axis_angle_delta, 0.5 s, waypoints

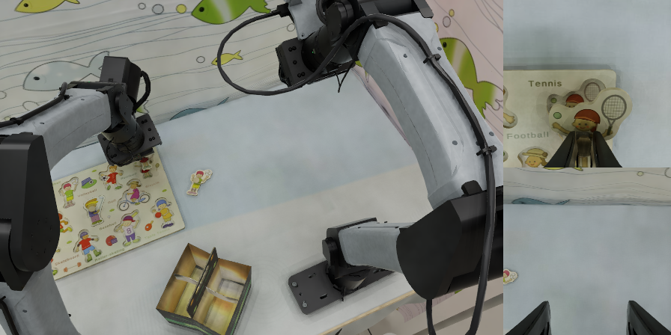R 282 -254 257, 57 2 -82, 1 -100 -2, 50. L 380 32 54, 27 -10 -96, 3 -99 11, 11. Camera -120 11 709, 48 -22 -85, -41 -91 0

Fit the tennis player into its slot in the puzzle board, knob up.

right position: 0.2 -0.5 0.1; rotation: -0.60 0.06 -0.79 1.4; gripper: 5.0
left position: -0.2 0.4 -1.1; rotation: 0.83 0.38 0.40 2.4; gripper: 0.0
